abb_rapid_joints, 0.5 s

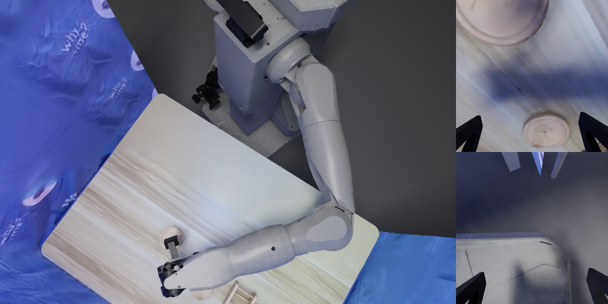R joints 53 -8 7 119 -13 -42 -13, 156 -195 -403, 38 1 -93, 0 -100 -1, 89. L joints 95 59 -93 -80 2 1 91, 660 399 81, 0 0 -100, -94 34 0, 89. Torso joints -590. Base. Camera 450 367 1091, -14 -17 -97, -78 63 0
T_ROB_R: MoveAbsJ [52.8,-8.1,6.9,118.6,-13.1,-41.8,-13.2], vmax, fine, tool0;
T_ROB_R: g_MoveTo 89.0;
T_ROB_L: MoveAbsJ [95.3,59.1,-93.3,-80.5,1.8,1.5,91.2], vmax, fine, tool0;
T_ROB_L: g_MoveTo 88.6;
Set_torso [-590.0];
Set_base [0.0,0.0,0.0];

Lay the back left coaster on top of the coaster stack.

T_ROB_L: MoveAbsJ [94.5,60.7,-93.8,-75.1,1.6,-0.2,90.4], vmax, fine, tool0;
T_ROB_L: g_MoveTo 90.0;
